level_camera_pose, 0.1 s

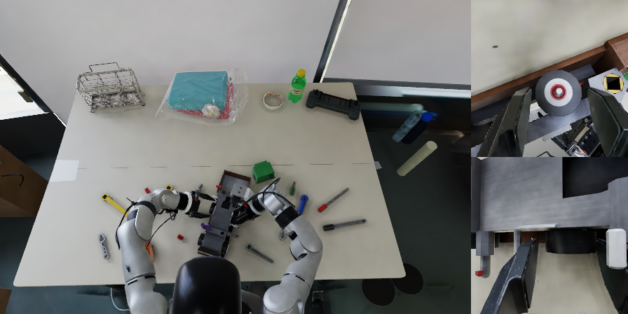R 13 961 303, -61 78 -13, 29 38 88, 48. L -80 962 332, 75 66 6, 28 -39 88, 48. Camera 995, 1 88 48, 100 -1 0
R503740326439578487529538588048 L480740333575566506528461588048

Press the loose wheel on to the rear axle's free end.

R505739326439578487530537588054 L478739333575566506528461588054
